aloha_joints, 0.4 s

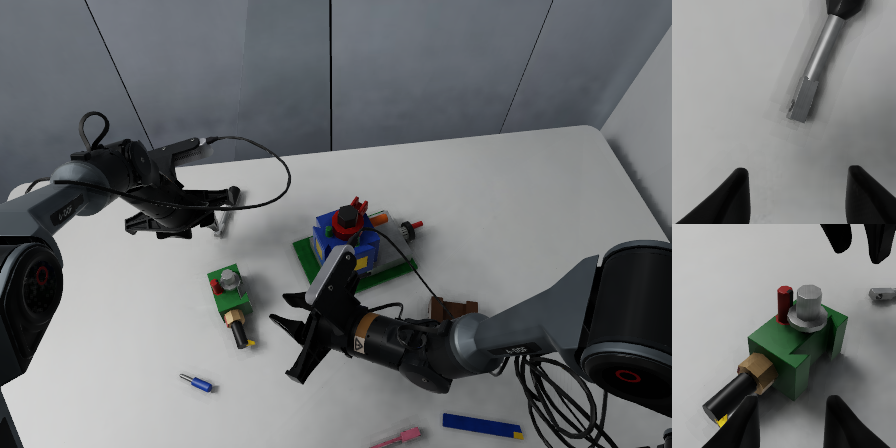R joints 55 120 -44 1 -45 -2, 279 83 96, 53 74 -42, 81 -58 1, 28. L joints -6 122 -85 -15 42 -1, 455 211 72, 21 -20 -96, 5 -97 22, 44. Camera 10 48 710, 55 -8 -83, -14 -99 0
[-0.108, 2.137, -1.476, -0.268, 0.733, -0.023, 0.44, 0.958, 2.102, -0.775, 0.025, -0.792, -0.038, 0.28]

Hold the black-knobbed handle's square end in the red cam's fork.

[-0.163, 2.195, -1.543, -0.162, 0.644, 0.106, 0.44, 0.958, 2.102, -0.775, 0.025, -0.792, -0.038, 0.29]
